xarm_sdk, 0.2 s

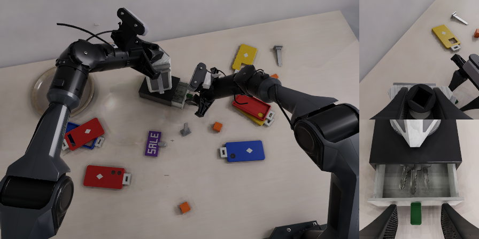R 487 -107 26, 34 56 -76, 85 -52 0, 43. L 539 -14 210, 39 -71 -59, -88 -48 -1, 24. Camera 116 11 764, 37 -8 -92, -21 -98 0
right.set_servo_cartesian([487.5, -107.2, 25.8, -179.8, -41.0, 58.5])
right.set_gripper_position(363)
left.set_servo_cartesian([538.7, -14.4, 210.4, -179.3, -53.9, -61.9])
left.set_gripper_position(204)

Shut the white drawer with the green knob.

right.set_servo_cartesian([495.2, -92.7, 23.9, -179.8, -40.3, 58.8])
left.set_servo_cartesian([538.8, -14.1, 210.3, -179.1, -53.9, -62.0])
left.set_gripper_position(0)
